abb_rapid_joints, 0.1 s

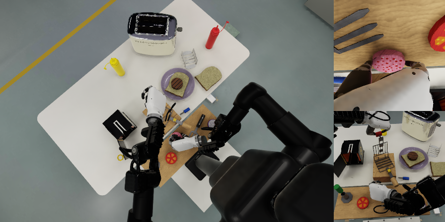R joints 77 -3 -25 100 -138 19 -33, 323 52 9, 43 -4 -90, 11 99 0, 63, tips -21 102 188, -19 181 202, -34 117 152, -55 123 145, -76 129 139. L joints -95 31 -6 -77 127 -14 -23, 506 34 260, 32 10 -94, 32 -95 1, 27, tips 20 132 171, 22 195 183, 30 145 130, 52 150 125, 74 154 119. Camera 347 99 953, 13 -12 -98, -71 -71 0
T_ROB_R: MoveAbsJ [77.5,-3.1,-25.1,100.5,-137.6,19.2,-33.0], vmax, fine, tool0;
T_ROB_R: g_MoveTo 63.3;
T_ROB_R: Set_thumb [-21.0,102.0,188.2];
T_ROB_R: Set_index [-19.0,181.2,201.5];
T_ROB_R: Set_middle [-33.9,117.4,152.0];
T_ROB_R: Set_ring [-54.9,123.1,145.1];
T_ROB_R: Set_little [-76.0,129.2,139.4];
T_ROB_L: MoveAbsJ [-94.6,31.2,-5.6,-76.9,126.8,-14.0,-22.9], vmax, fine, tool0;
T_ROB_L: g_MoveTo 26.7;
T_ROB_L: Set_thumb [20.4,131.8,171.3];
T_ROB_L: Set_index [22.4,194.5,183.2];
T_ROB_L: Set_middle [30.3,145.2,130.3];
T_ROB_L: Set_ring [52.1,150.0,124.7];
T_ROB_L: Set_little [73.7,154.0,119.2];

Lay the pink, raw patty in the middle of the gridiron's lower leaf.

T_ROB_R: MoveAbsJ [77.7,-3.3,-25.0,100.9,-137.7,19.3,-33.2], vmax, fine, tool0;
T_ROB_R: g_MoveTo 60.5;
T_ROB_L: g_MoveTo 0.0;
T_ROB_L: Set_thumb [20.3,131.5,171.3];
T_ROB_L: Set_index [22.4,194.2,183.2];
